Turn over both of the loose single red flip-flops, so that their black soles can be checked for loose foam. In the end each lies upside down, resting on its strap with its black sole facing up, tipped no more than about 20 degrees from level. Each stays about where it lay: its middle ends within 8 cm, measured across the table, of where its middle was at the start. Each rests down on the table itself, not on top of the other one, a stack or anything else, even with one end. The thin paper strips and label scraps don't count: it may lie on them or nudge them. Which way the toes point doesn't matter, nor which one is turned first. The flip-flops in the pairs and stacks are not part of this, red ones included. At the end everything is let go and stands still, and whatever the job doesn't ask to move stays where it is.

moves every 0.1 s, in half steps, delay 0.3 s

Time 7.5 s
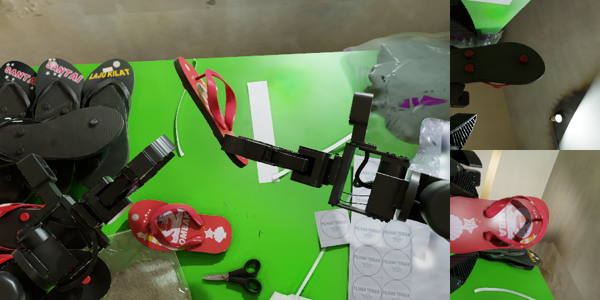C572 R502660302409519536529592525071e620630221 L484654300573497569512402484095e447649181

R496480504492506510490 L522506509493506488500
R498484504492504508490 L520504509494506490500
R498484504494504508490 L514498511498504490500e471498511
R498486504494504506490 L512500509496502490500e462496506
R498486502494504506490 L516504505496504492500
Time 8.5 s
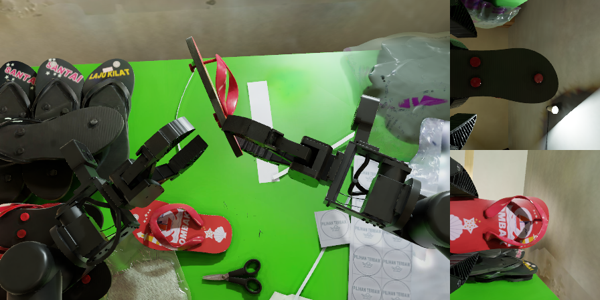C572 R501653305411511544515599505071e617632217 L493653306575484564485401493095e439650188

R500496500
R500496500
R500496500
hold
hold
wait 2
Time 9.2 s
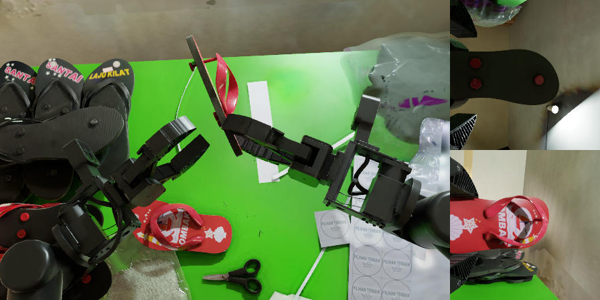C572 R501653305411511544515599505071e617633217 L493654306575484564485401493095e437650189

R500492500495500512490 L502490500491502512500
R500486500491502524490 L506480502485502523500
R500494502489502518490 L514472511491500520500
R500500500491500512490 L519482517495500512500e469494511
R500498500496500508490 L523486517498500508500e463494514
L520492509500502506500
L518494507
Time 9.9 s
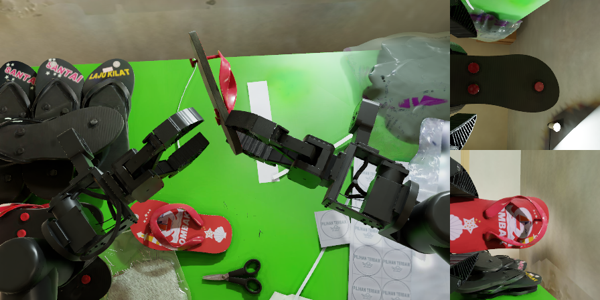C572 R501650305410502544502600500071e616634216 L495651308577499564497400502095e436649189

L512498509
L512500511e483498511
L512500511e479496511
L514500507
L514500507
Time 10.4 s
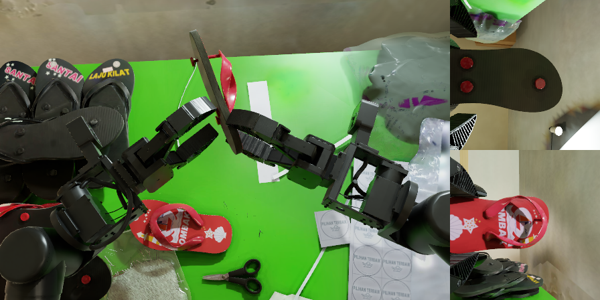C572 R501649305410501544500600499071e616634216 L499650311577501564500400502095e432649192

L506500506
L502500502500500500460
L500500502500500500460e488496501
L500500500500500500465e488496501
L500500500500500502482
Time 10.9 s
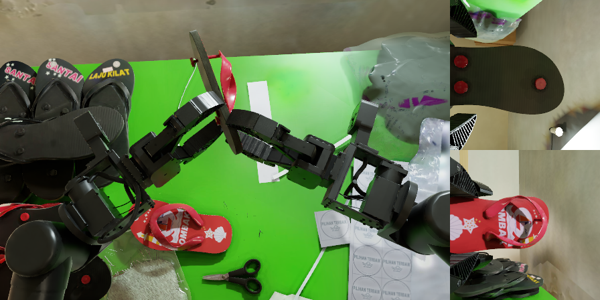C572 R501650305410501544500600498071e616634216 L502650312577501564500400502093e431649194

L500500500500500502482
L500500500500500500482
hold
hold
hold
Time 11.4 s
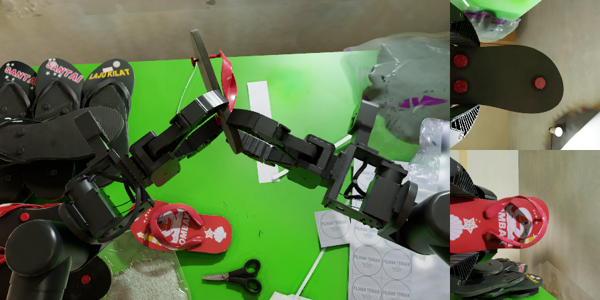C572 R501650305410501544500600498071e616634216 L502650313577501564500400502075e430649194

hold
R500500500500500502525
R500500500500500502525
R500500500500500500521
R502502502500500500509
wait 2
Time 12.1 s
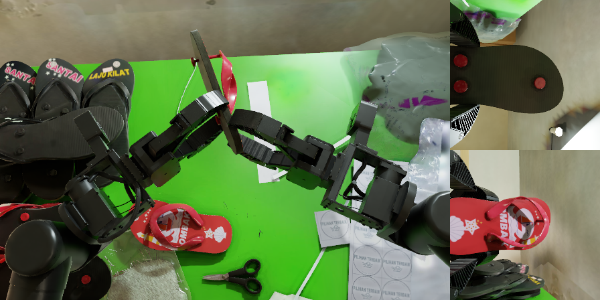C572 R501649305410500544499600498090e616634216 L502650313577501564500400502075e429649194

hold
hold
R527500487 L488504489506506506490
R553500474 L475506481510510510490
R568504467 L465508480511512513490
R545504476 L474504489510508508490
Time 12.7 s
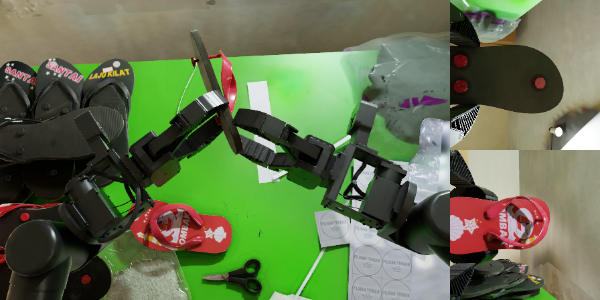C572 R502649305410499544499600499096e616633216 L502650312578501563500400501075e429648194

R515514481508496492500 L484512497513512513490
R497518480519490487500 L490518498519518519490
R495522480523488485500 L490520506523520521490
R497522484523488485500 L494518506523522519490
R495522484523486485500 L496520506521522521490
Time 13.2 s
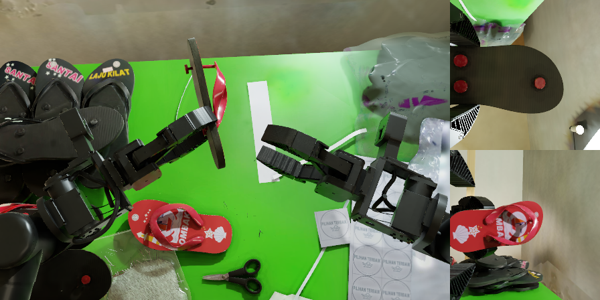C572 R511651299409501542502600504096e624626212 L497653308584503554510401490075e420645198

R495522484523486485500 L496520506523522521490
R495522484523488487500 L496518506523524521490
R495522482523488487500 L496520506521522521490
R495522482523488485500 L496518506523522521490
R497522484523488485500 L498520504523522521490
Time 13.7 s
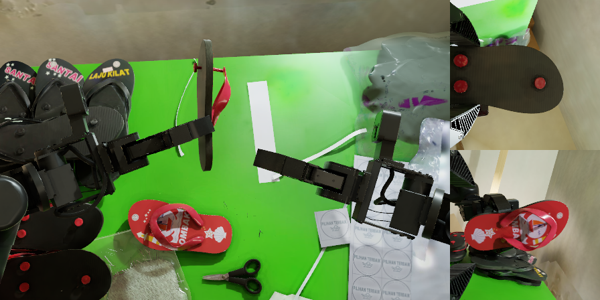C572 R510657294405505531514596526096e625625215 L495659309592510538524409466075e412641210

R495520484523488487500 L498520506523522521490
R493520484523488487500 L498520506521522519490
R491520482523488485500 L496520506521522519490
R491520482523488485500 L496520506523522521490
R491520482523486487500 L496520504523522521490
